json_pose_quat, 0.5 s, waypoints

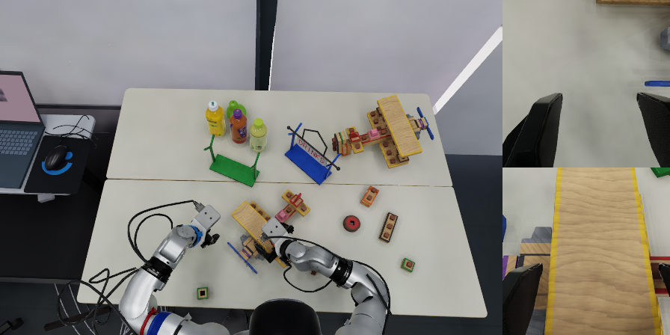R 301 23 77, 54 53 -66, 71 -70 2, 81. L 308 185 91, 38 -34 -86, -68 -73 -1, 49. Camera 41 49 1048, 44 2 -90, 2 -100 -2
{"right": {"position": [0.301, 0.023, 0.077], "rotation": [0.153, -0.839, -0.353, -0.385], "gripper": 0.081}, "left": {"position": [0.308, 0.185, 0.091], "rotation": [0.092, 0.896, -0.354, 0.250], "gripper": 0.049}}

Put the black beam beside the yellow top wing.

{"right": {"position": [0.287, -0.023, 0.105], "rotation": [0.134, -0.852, -0.312, -0.398], "gripper": 0.079}, "left": {"rotation": [0.092, 0.896, -0.353, 0.251], "gripper": 0.050}}
